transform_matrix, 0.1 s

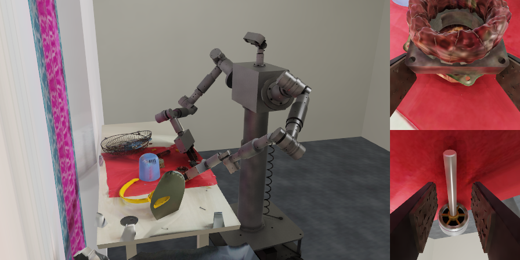R 317 -39 34, -37 28 -89, -61 -80 1, 30. L 420 150 38, 39 -67 -64, -87 -49 -1, 71. Camera 940 1674 876, -32 -88 -34, -94 34 0
right matrix: 0.703 -0.605 -0.374 0.317 -0.538 -0.796 0.276 -0.039 -0.465 0.007 -0.885 0.034; gripper: 0.030
left matrix: 0.310 -0.869 0.386 0.420 -0.557 -0.495 -0.667 0.150 0.770 -0.008 -0.638 0.038; gripper: 0.071

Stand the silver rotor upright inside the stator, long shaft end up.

right matrix: 0.702 -0.605 -0.375 0.312 -0.538 -0.796 0.276 -0.035 -0.466 0.008 -0.885 0.022; gripper: 0.029
left matrix: 0.315 -0.864 0.394 0.418 -0.555 -0.504 -0.662 0.151 0.770 -0.010 -0.638 0.036; gripper: 0.031
